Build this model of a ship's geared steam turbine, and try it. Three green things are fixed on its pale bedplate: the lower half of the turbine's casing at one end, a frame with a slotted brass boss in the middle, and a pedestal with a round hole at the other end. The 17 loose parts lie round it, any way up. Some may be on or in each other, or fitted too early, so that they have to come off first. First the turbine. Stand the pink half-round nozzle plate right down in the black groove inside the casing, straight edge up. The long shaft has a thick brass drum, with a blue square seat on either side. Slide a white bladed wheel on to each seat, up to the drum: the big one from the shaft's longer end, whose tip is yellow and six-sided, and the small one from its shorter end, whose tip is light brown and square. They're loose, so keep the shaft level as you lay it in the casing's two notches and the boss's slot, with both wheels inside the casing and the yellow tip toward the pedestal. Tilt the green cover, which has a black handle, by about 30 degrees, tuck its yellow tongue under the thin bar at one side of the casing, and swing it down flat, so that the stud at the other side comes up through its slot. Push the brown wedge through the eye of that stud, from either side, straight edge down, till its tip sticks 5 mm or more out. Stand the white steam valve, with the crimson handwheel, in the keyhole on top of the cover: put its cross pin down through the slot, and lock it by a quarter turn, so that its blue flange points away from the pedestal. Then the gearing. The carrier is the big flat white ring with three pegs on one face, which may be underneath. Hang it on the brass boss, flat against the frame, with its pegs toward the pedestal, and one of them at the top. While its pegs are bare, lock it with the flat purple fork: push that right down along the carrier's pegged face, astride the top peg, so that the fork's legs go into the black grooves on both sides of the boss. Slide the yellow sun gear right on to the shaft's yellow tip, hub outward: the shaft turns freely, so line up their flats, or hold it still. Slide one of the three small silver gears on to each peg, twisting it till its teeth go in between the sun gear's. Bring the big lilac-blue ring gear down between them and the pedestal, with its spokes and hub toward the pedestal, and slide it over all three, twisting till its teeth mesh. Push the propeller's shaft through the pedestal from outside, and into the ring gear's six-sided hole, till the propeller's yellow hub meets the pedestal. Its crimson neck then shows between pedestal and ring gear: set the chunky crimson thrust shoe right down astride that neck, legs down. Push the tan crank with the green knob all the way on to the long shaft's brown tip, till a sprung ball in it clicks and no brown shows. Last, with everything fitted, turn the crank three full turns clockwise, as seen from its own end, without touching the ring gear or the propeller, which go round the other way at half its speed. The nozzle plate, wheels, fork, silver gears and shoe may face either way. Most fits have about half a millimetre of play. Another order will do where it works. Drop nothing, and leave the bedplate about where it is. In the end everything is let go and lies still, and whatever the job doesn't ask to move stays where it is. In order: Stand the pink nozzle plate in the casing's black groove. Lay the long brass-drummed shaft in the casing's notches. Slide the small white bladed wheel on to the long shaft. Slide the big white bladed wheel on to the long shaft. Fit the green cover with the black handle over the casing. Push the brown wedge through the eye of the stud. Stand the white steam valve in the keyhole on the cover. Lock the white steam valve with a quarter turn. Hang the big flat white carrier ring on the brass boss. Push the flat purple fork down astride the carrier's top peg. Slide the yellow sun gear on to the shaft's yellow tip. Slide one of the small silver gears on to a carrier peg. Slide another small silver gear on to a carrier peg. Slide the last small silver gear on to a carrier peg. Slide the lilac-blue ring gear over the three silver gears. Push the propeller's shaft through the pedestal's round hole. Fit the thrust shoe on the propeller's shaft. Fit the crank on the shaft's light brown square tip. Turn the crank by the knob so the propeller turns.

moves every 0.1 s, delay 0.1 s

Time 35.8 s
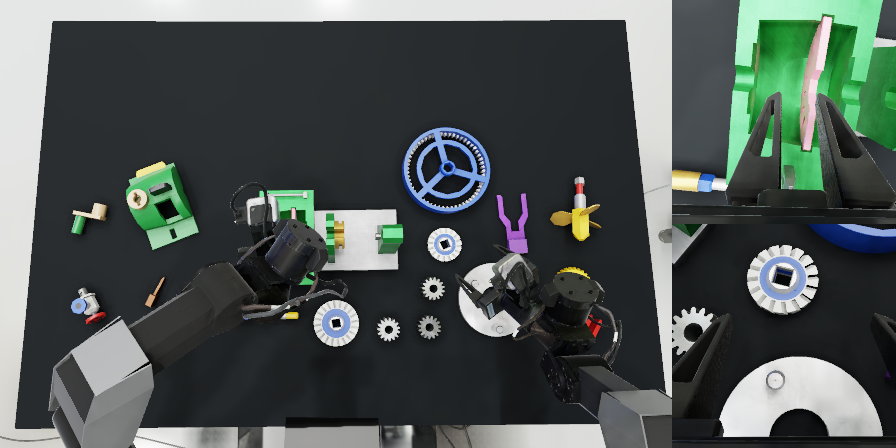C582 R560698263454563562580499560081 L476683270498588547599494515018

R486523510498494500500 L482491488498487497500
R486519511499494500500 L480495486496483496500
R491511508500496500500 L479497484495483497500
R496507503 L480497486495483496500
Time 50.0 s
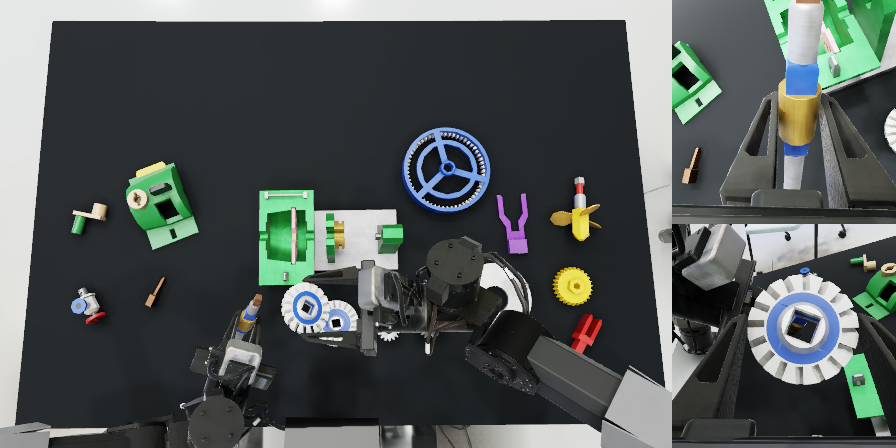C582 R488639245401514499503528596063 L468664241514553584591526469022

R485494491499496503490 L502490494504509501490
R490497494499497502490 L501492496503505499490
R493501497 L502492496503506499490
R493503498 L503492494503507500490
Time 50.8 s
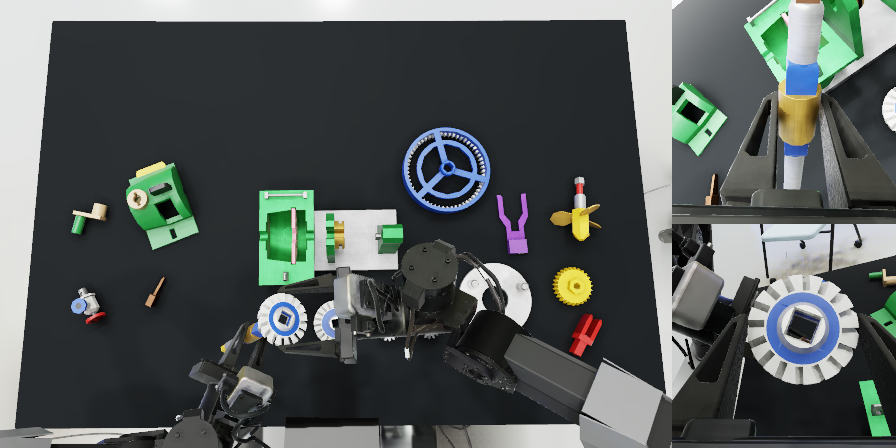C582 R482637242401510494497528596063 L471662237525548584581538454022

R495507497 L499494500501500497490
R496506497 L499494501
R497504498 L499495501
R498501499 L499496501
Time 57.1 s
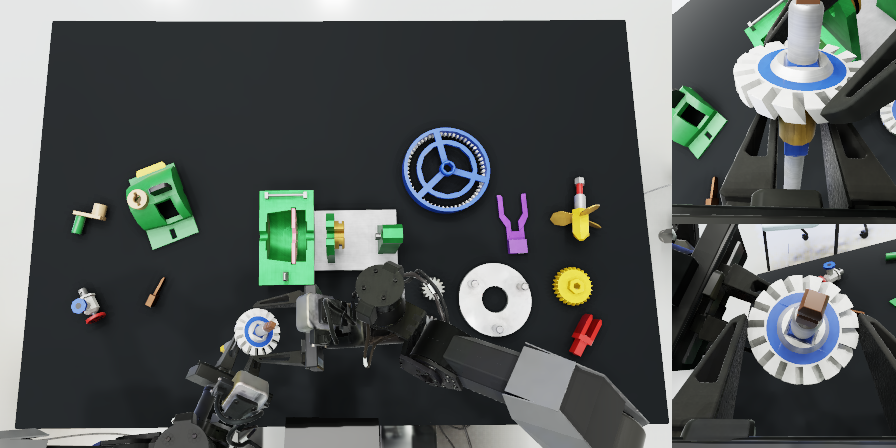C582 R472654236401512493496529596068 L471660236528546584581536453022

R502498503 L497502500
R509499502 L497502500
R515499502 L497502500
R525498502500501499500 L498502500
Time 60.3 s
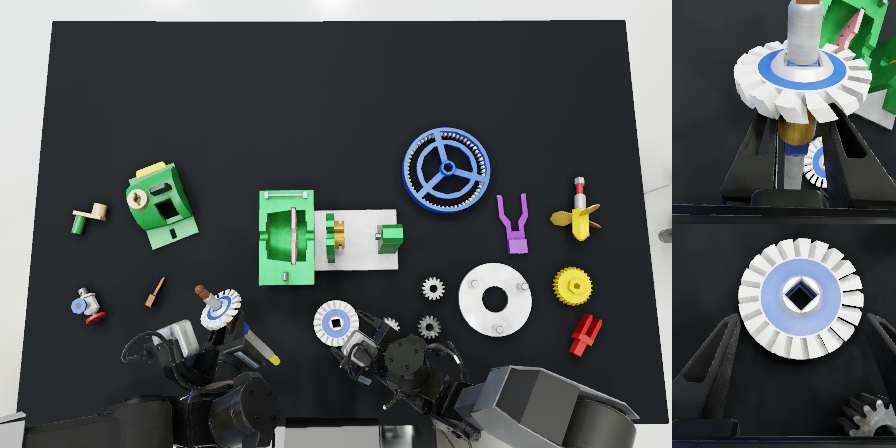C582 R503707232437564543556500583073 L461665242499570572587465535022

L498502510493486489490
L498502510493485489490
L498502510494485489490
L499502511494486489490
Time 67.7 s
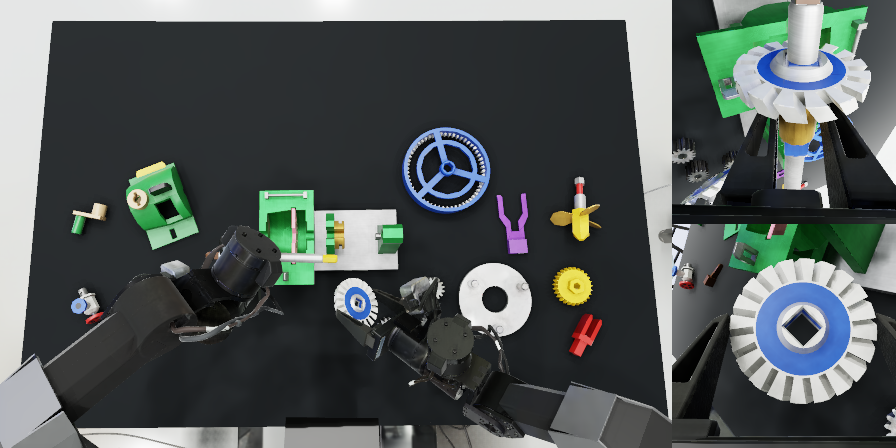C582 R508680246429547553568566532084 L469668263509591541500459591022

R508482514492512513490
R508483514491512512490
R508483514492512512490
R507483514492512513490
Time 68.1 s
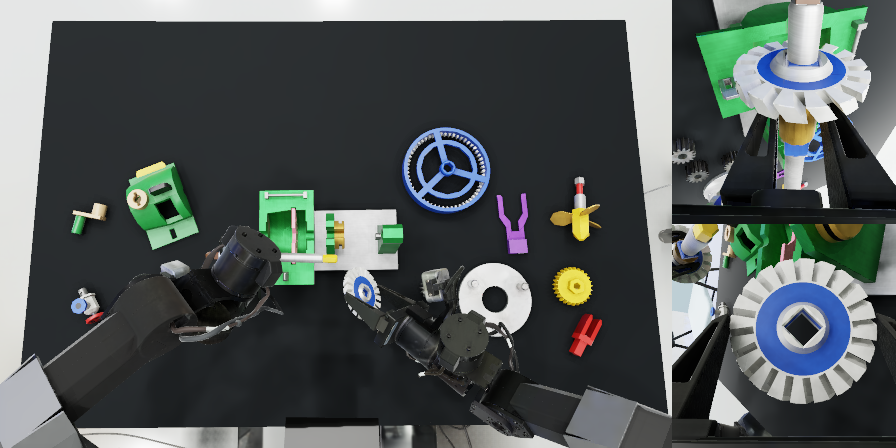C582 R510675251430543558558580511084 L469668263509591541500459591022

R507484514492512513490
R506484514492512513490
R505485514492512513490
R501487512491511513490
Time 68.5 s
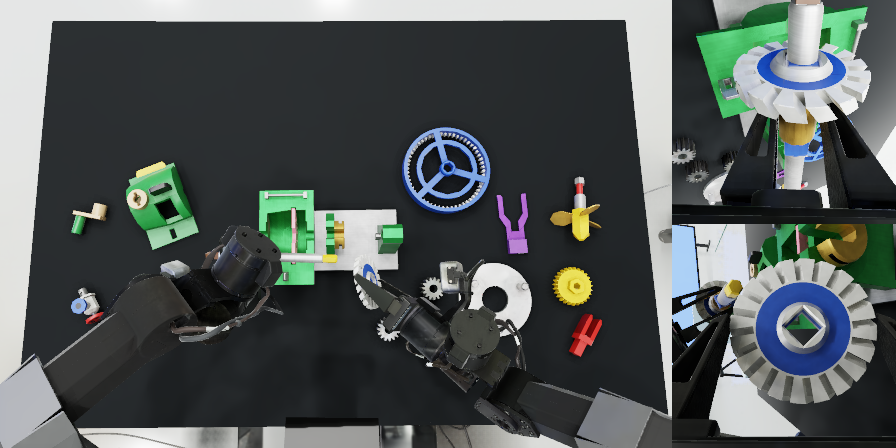C582 R512670255433539563543590491084 L469668263509591541500459591022

R499488510491510512490
R496489510491510512490
R494490510491511513490
R489491508492511512490
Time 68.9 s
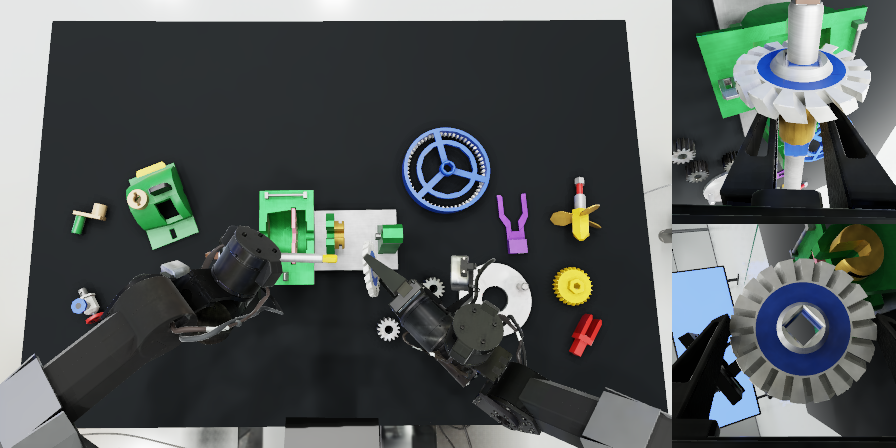C582 R513666260437537568527593475084 L469668263509591541500459591022

R486494506493509511490
R487495504495505508490
R489497502497503505490
R490498501498502503490
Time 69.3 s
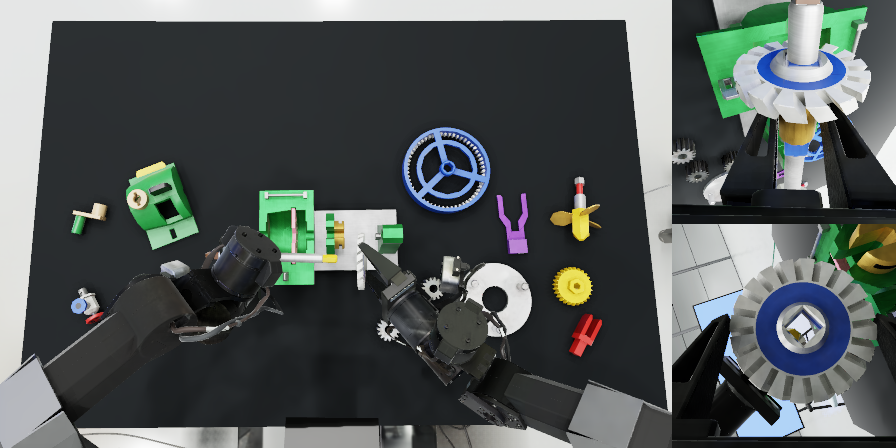C582 R509664262441536573509592462084 L469668263509591541500459591022

R490498500499502503490
R491499500499502503490
R491499500
R491498500
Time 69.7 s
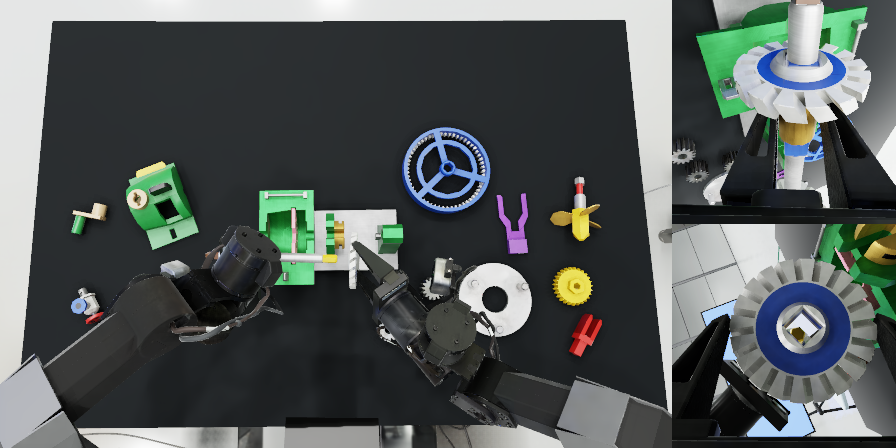C582 R507664263442536573505591460084 L469668263509591541500459591022

R493497501
R495498500
R498498500
R499498500
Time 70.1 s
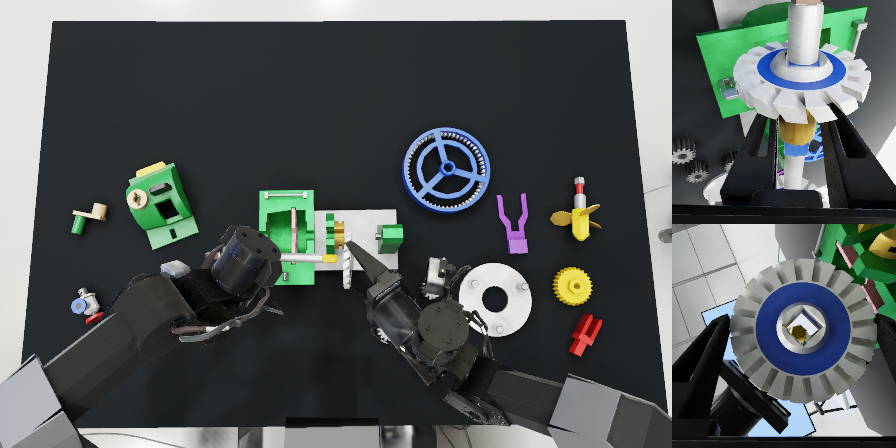C582 R504664263442536573505591459084 L469668263509591541500459591022

R499498500
R499498500
R499498500
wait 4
R500501501501498500490
R500503502503496499490
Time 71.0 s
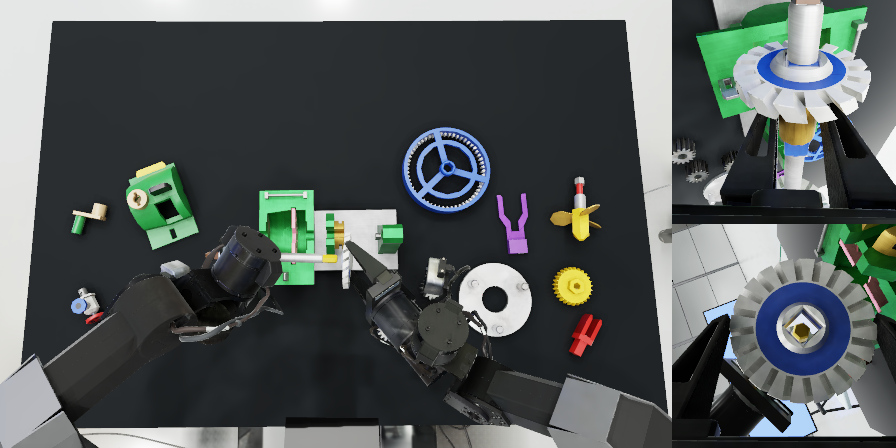C582 R504663263442535573504591460084 L469668263509591541500459591022

R499502502502498499490
R498503502
R497502500
R497502500
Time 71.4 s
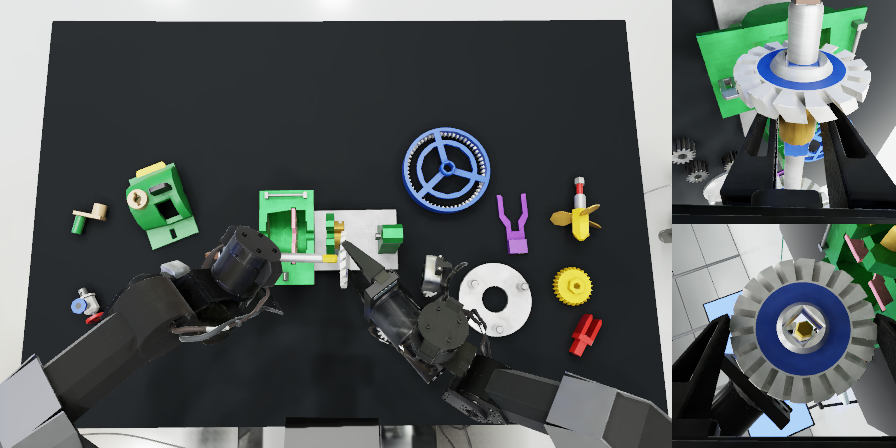C582 R503663263440533573505592462084 L469668263509591541500459591022

R497502500
R496502500
R494502500
R493501500
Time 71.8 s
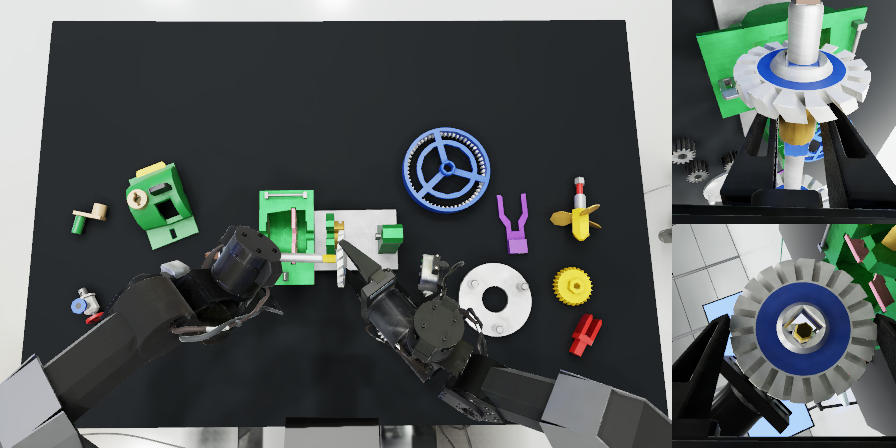C582 R502664263440534573505592462084 L469668263509591541500459591022

R493501500
R493502500
R492502499
R493502499
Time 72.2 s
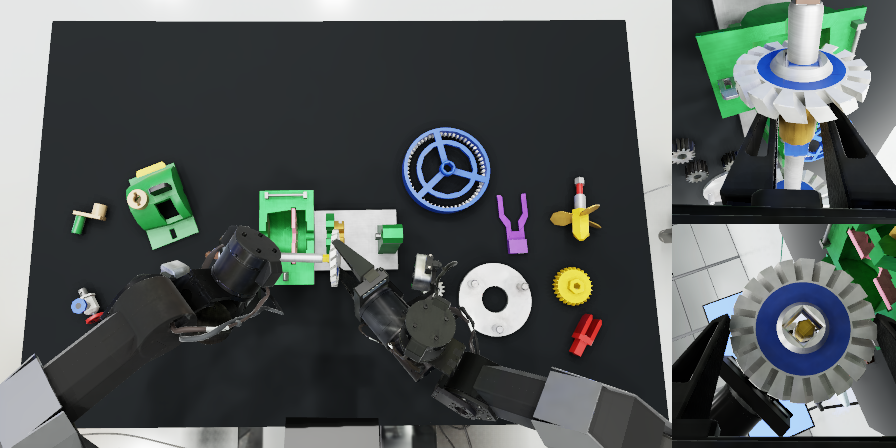C582 R499664263440534573505592462084 L469668263509591541500459591022

R493501500
R492501501
R493501500
R493503499
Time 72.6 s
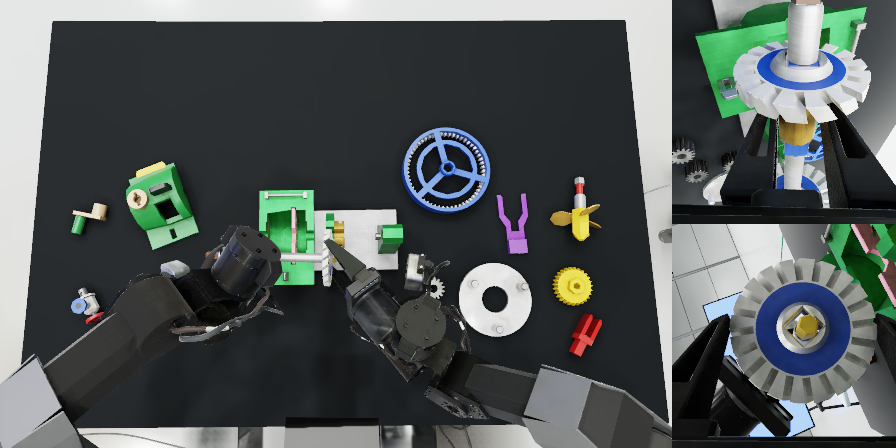C582 R497664264440534573505592462084 L469668263509591541500459591022

R492502499
R493502500
R493502500
R492501500
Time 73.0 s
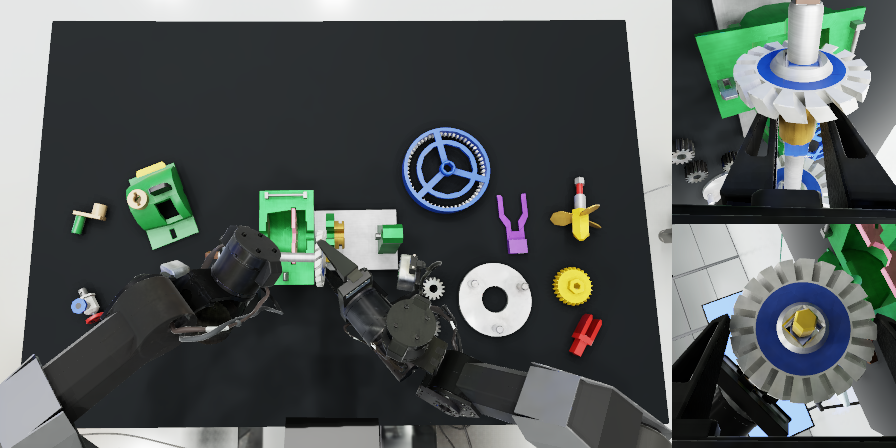C582 R494664263440534573505592462084 L469668263509591541500459591022

R493501500
R493501500
R492502500
R493502499
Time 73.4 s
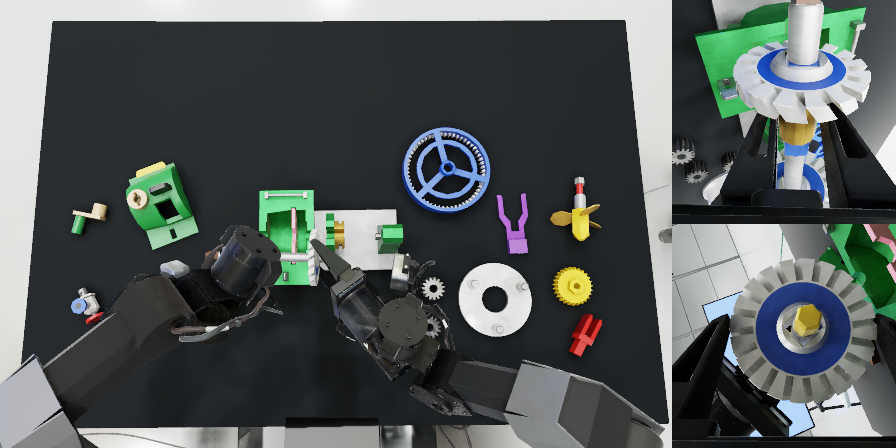C582 R492664264440534573505592462084 L469668263509591541500459591022

R493502499
R493501500
R493501500
R492502500
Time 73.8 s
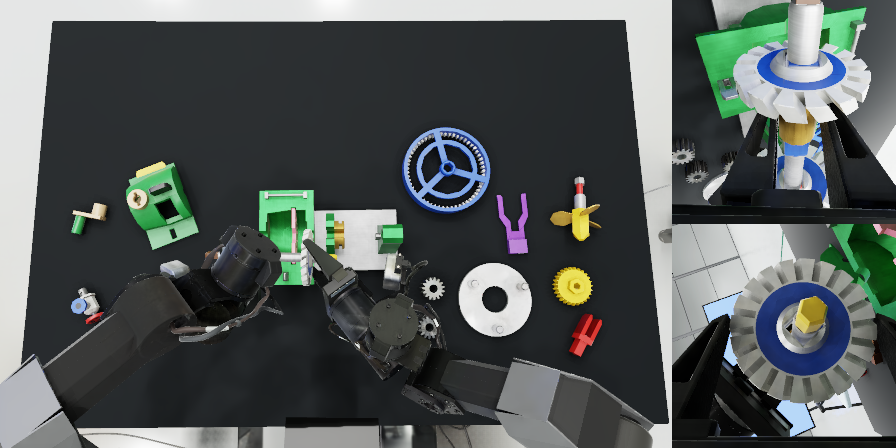C582 R489665264440533573505592462084 L469668263509591541500459591022

R492502500
R493502500
R493502500
R493502499
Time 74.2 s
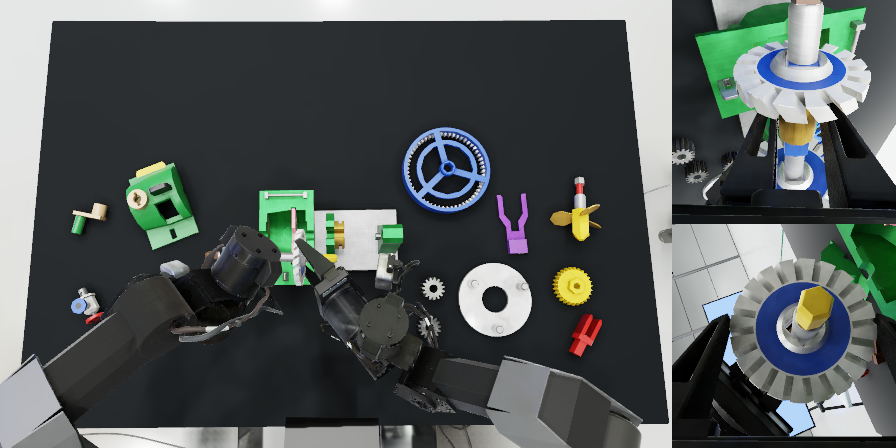C582 R486665264440534573505592462084 L469668263509591541500459591022

R493501499
R493501500
R492502500
R493502500
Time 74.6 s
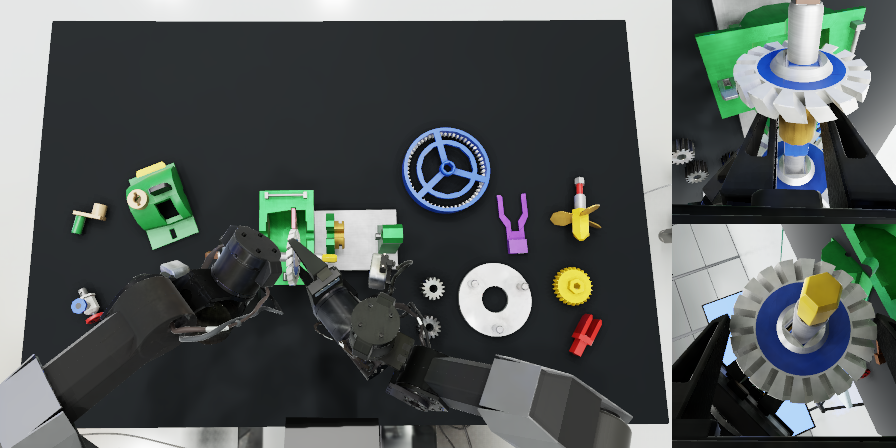C582 R484665264440534573505592462084 L469668263509591541500459591022

R493502500
R493502500
R493501500
R495501500495500500490
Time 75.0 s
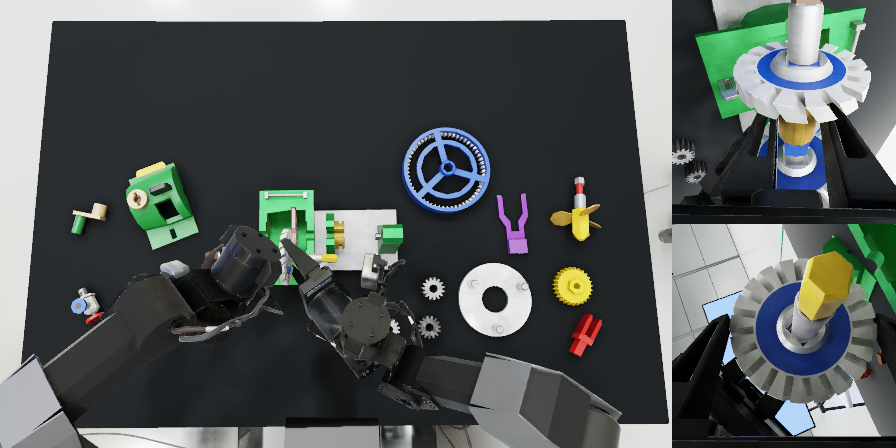C582 R481665264440534573505592462084 L469668263509591541500459591022

R497500500491500501490
R497500500499499500490
R496501499508498498490
R496502499511499499490
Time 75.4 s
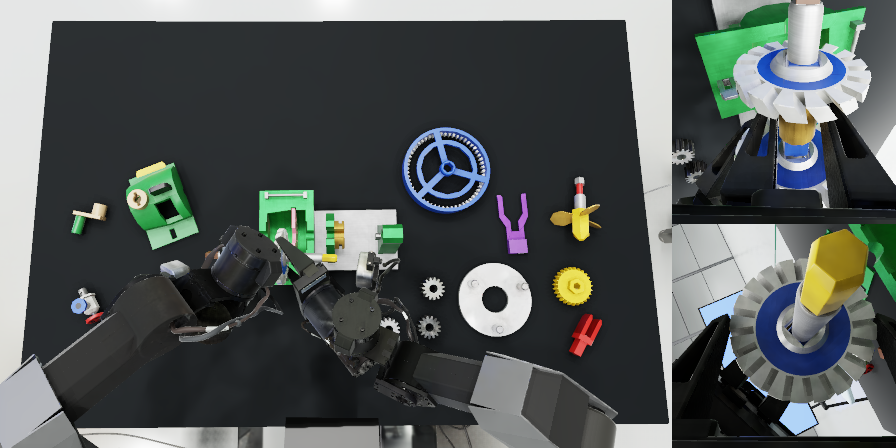C582 R480665264440537571505590457084 L469668263509591541500459591022

R496502499510499499490
R497501500501500500490
R498501500493501501490
R497499501490501501490
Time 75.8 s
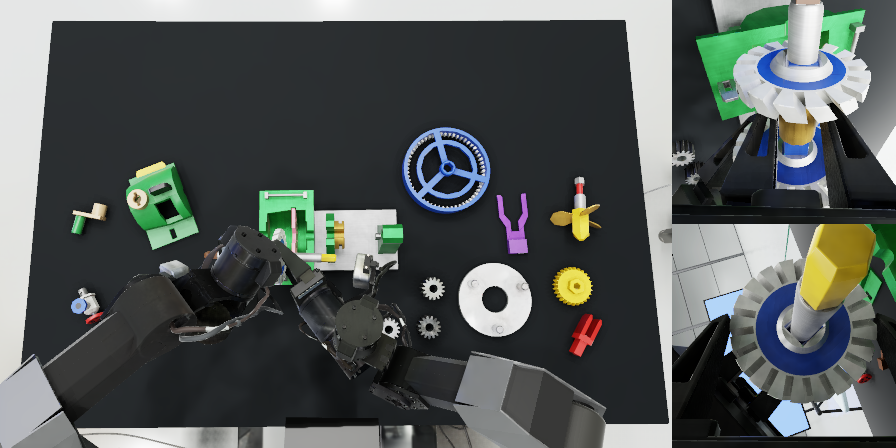C582 R479666264440530574506594467084 L469668263508591541500459591022

R497500500489500500490
R497501500498499499490
R496501500507499499490
R495500500511499500490
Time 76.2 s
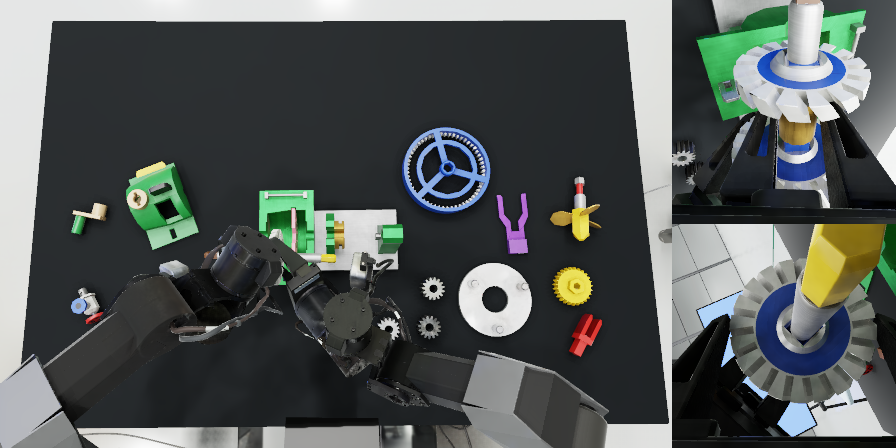C582 R478666264440538571505590456084 L469668263508591541500459591022

R496501499511499500490
R496501499502499500490
R496500500493500501490
R496500500494500500490
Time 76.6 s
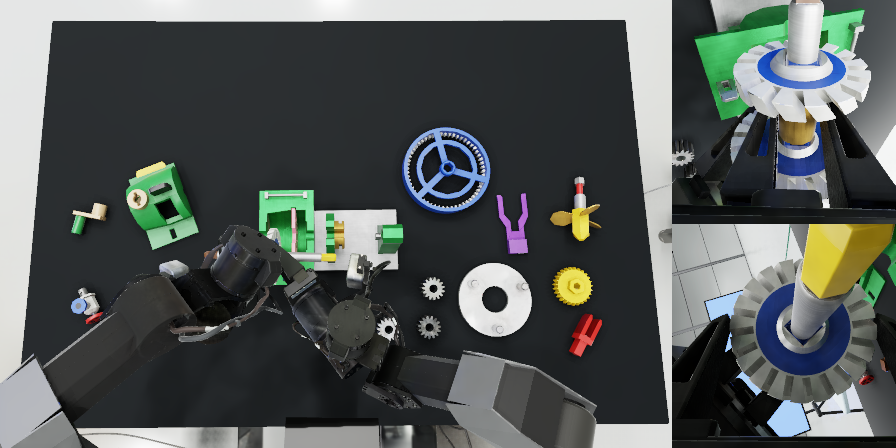C582 R476666264440531574505593465084 L469668263509591541500459591022

R496500500
R497500500
R497500500
R498500500
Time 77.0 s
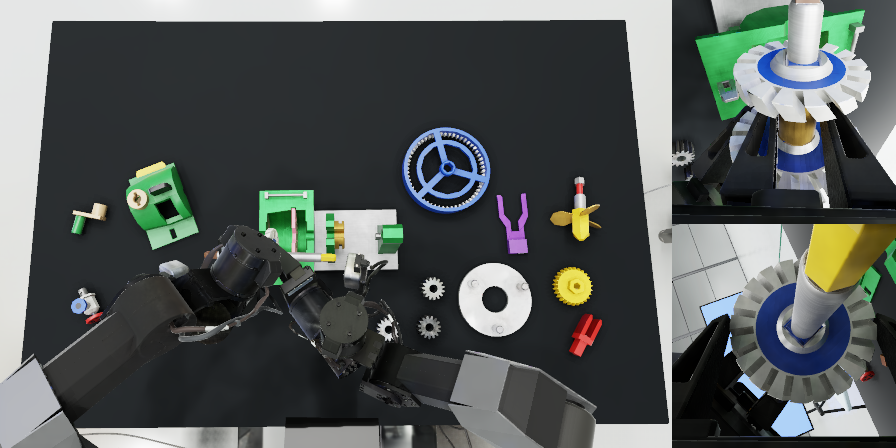C582 R475666264441534573506592462084 L469668263508591541500459591022

R498500500
R498500500
R498500500
R498501500
R498501500
R501500501500500500514 L500500500
R504500502501500500511 L498500501
R504500502501500500510 L498500501
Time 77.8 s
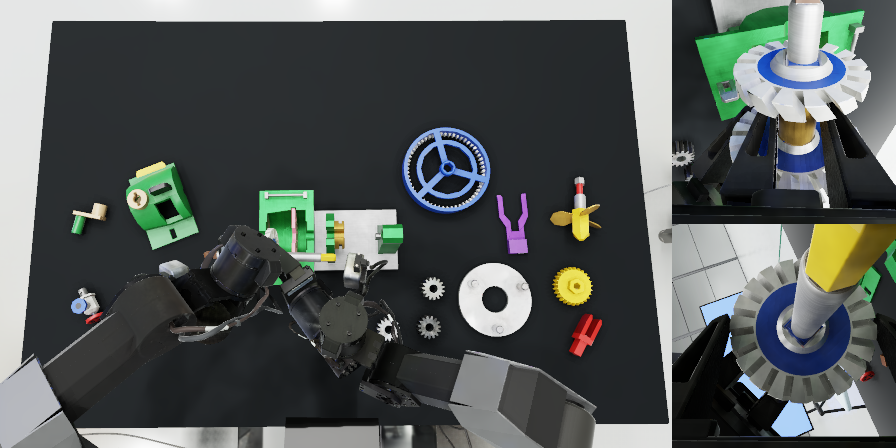C582 R475666264441534573505592462088 L469668263509591541500459591022

R503502502 L496499503
R506500494 L496499503
R509497487 L496499503
R517493481500499497500 L496499503
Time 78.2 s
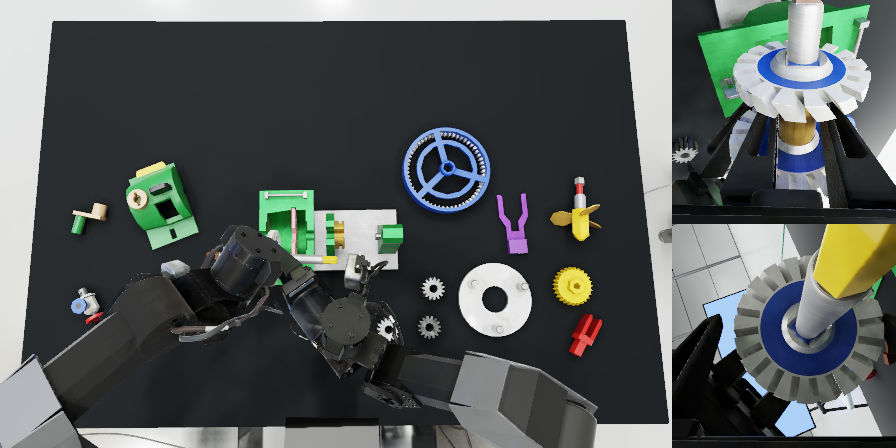C582 R476666263440533573505592462093 L469668263510591540501460591022

R521489477501498495500 L496499503
R531492483503497489500 L497499502
R537496489504496484500 L497498502
R529499495502498488500 L498498501
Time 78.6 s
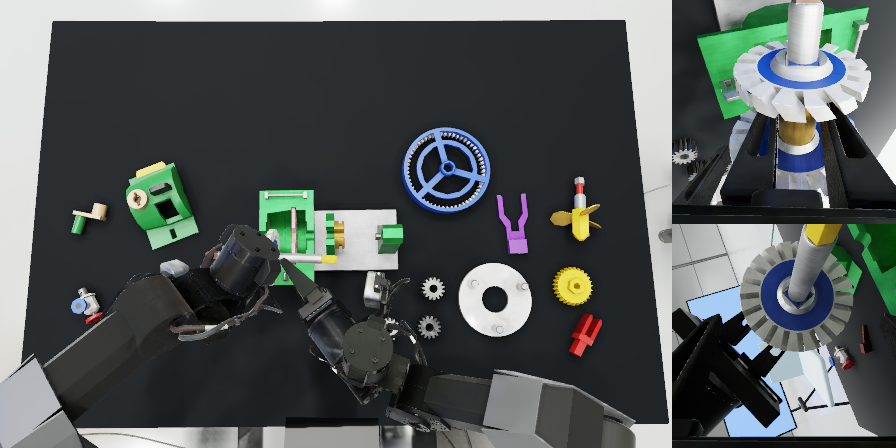C582 R484663256442537572516592465093 L469668263510591540501460591022

R530499497502498490500 L504501506503498502490
R536501496503496487500 L510503511504498502490
R534503495503497487500 L513505511503498502490
R537499498503498488500 L515510512503498503490
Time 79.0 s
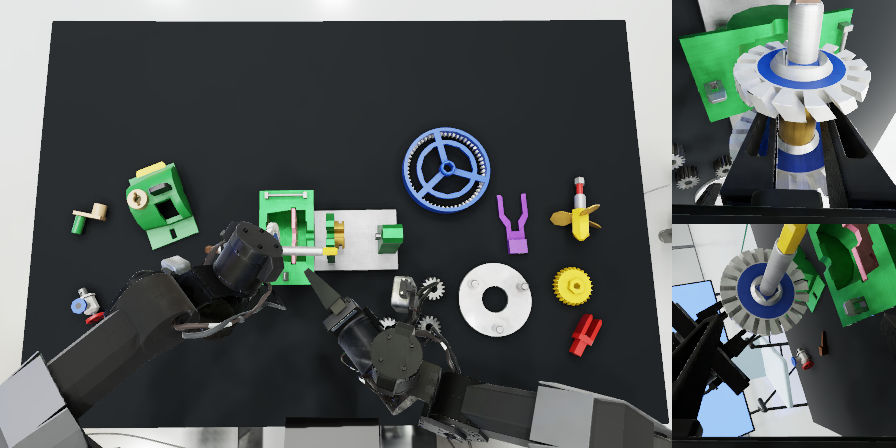C582 R495663254444544571533590470093 L470668266507589544499456590022

R540501497503497486500 L517514515503498504490
R540502497503498487500 L518514515503499503490
R540500498503498488500 L514515512502499503490
R542502497503497487500 L510516509502499503490
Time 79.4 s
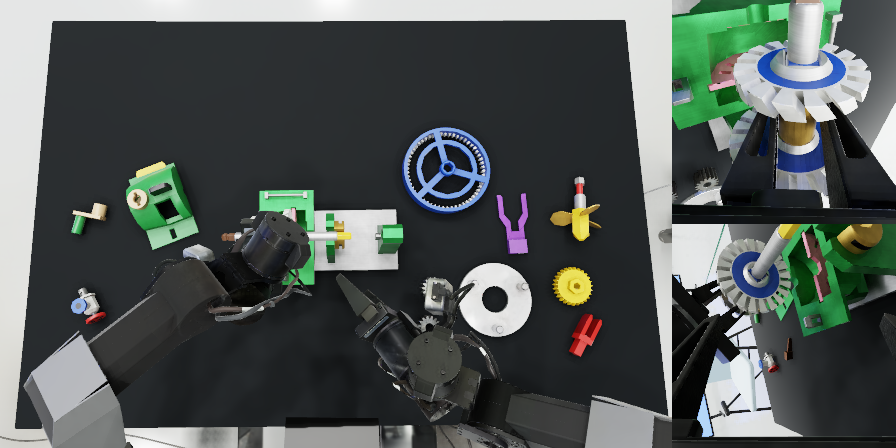C582 R506663253448548570547585476093 L475671271504588548498452588022

R540502497503497488500 L506515507502499503490
R541501497503497488500 L503514504
R542502497503497487500 L501513500
R542502497503498487500 L500512499
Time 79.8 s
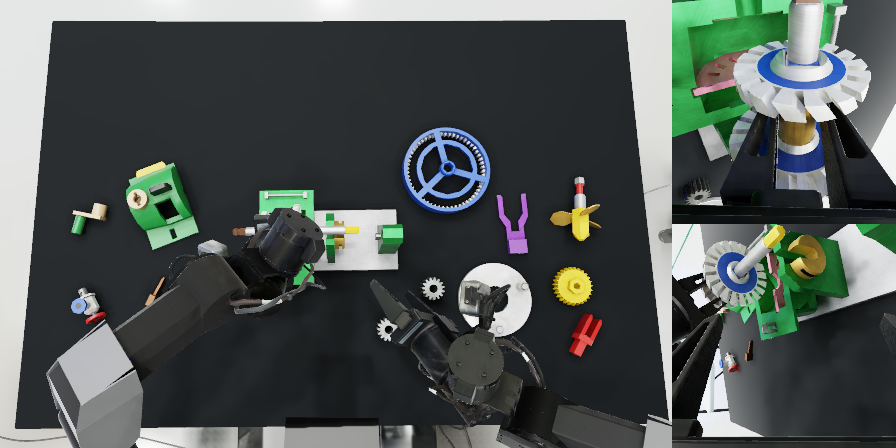C582 R522664251454554570564575484093 L478676274502587550498450587022

R542502497503498487500 L499510499
R542503497503497487500 L499508499
R541503497503498488500 L499506500
R542502497503499487500 L499504500
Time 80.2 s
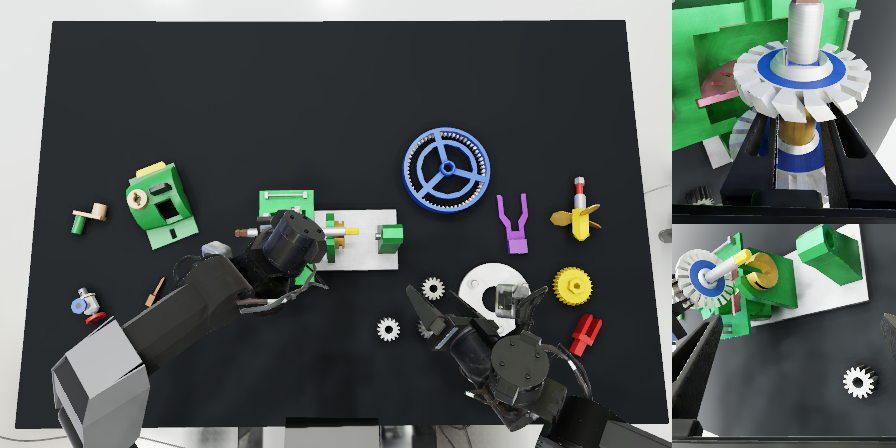C582 R536664250460558571576564491093 L478679274501587550499450587022

R543503497503498486500 L499502500
R541502497503498487500
R542503497503499487500
R543503497504498486500
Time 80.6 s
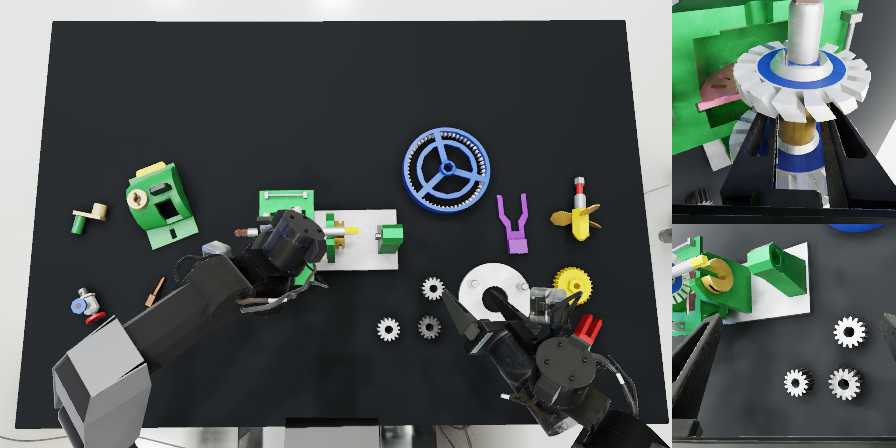C582 R548665250466561571586552497093 L478680274500587550499450587022

R541503497503499487500
R542503497503500487500
R541504496503499486500
R538504496503501487500
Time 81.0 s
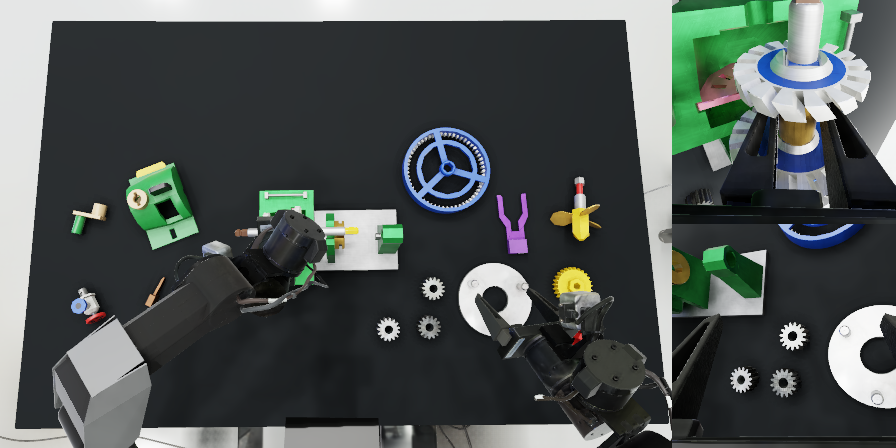C582 R563665249472562573594534507093 L478680274500587550499450587022

R534504497502501488500
R528503498502500489500
R526503498502502490500
R520503497501501492500
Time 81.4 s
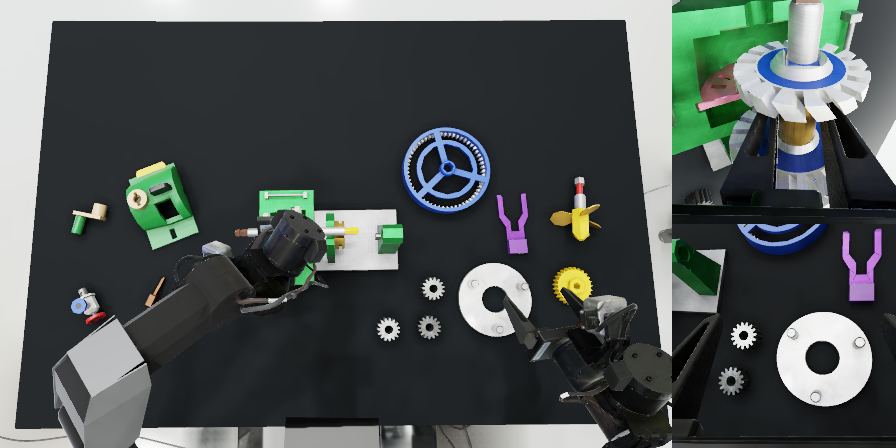C582 R574666249479562575597520511093 L478680274500587550499450587022

R516503497501501494500
R513503498501501494500
R511503498501500493500
R510502498501499493500
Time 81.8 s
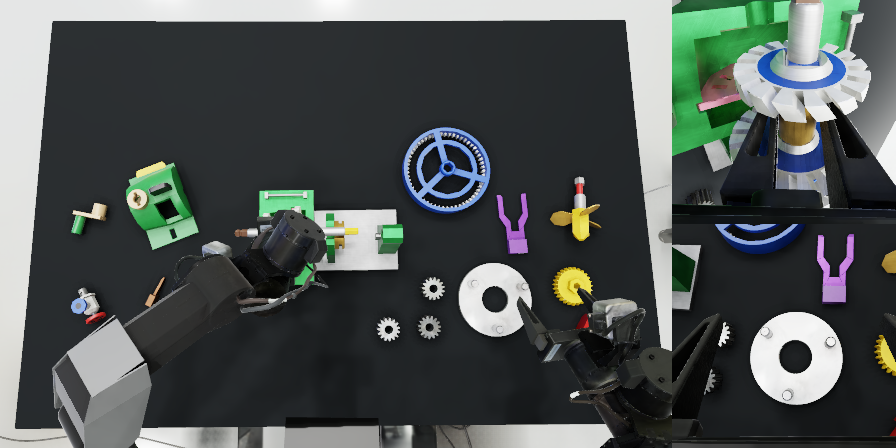C582 R579666249484562577599511512093 L478680274500587550499450587022

R510502497501499493500
R511502497501499493500
R509502497501500495500
R506503498500501497500
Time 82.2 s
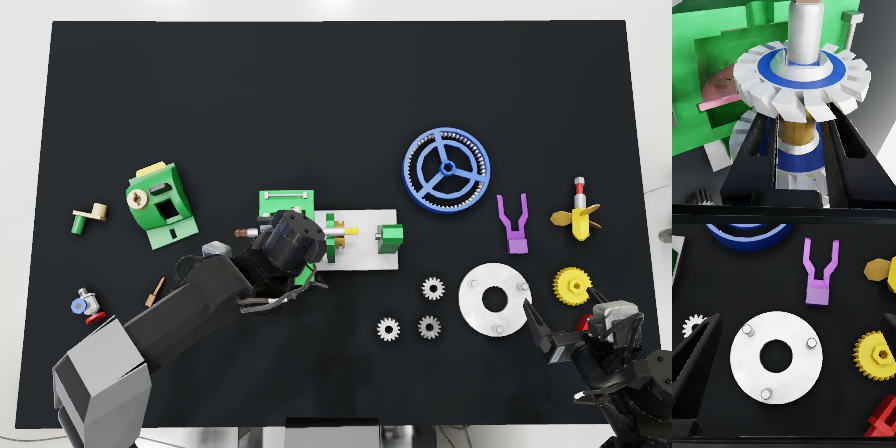C582 R582666248487561578599502515093 L478680274500587550499450587022

R502503498
R501502498
R501502498
R501502498
R501502498
hold
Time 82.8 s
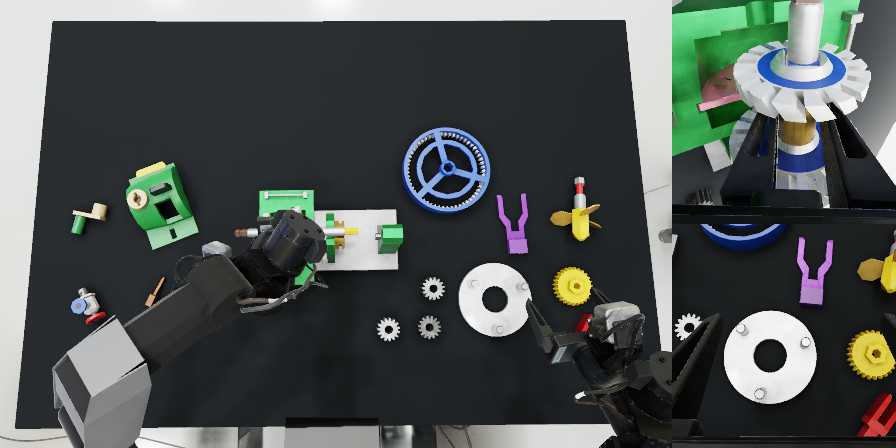C582 R583666248488561578599500515093 L478680274500587550499450587022

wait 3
L501500499
L502501499
L501502500
L500503501
L500504501
